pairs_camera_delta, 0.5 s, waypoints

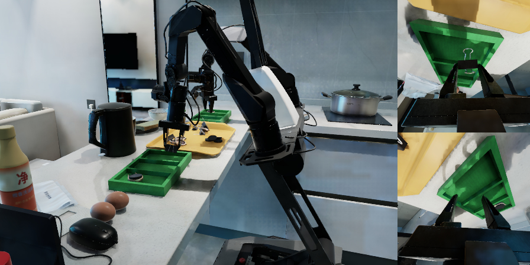R 51 -124 1520, 3 89 45, -46 -38 80, 52. L -91 45 993, -13 98 13, 98 14 -9, 41. Camera 389, 0 -96 -28

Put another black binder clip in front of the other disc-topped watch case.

R: position x=-12 y=+37 z=-132 rotation rx=-1.7 ry=+9.6 rz=+11.7 grip=+3 | L: position x=-33 y=+41 z=-128 rotation rx=-0.6 ry=-21.1 rz=-11.8 grip=-10
